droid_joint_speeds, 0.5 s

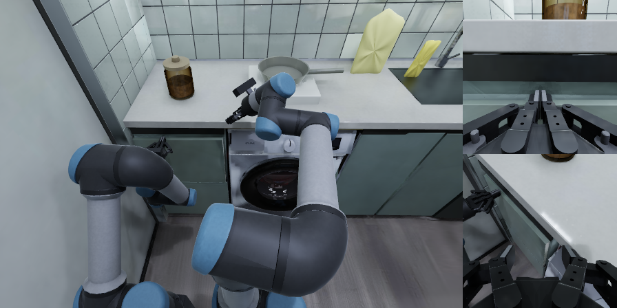R joints -192 -90 95 -119 -53 -56, 607 -40 930, 43 52 -73, 78 -63 1, 60. L joints -183 -49 119 -248 -86 0, 671 310 735, 100 1 -2, 1 -100 0, 1. Camera -126 -66 1496, 68 4 -73, 4 -100 -2

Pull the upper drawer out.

[0.00, 0.00, 0.00, 0.00, 0.00, 0.00, 0.30, -0.01, -0.04, 0.12, -0.08, 0.01, 0.00, 1.00]
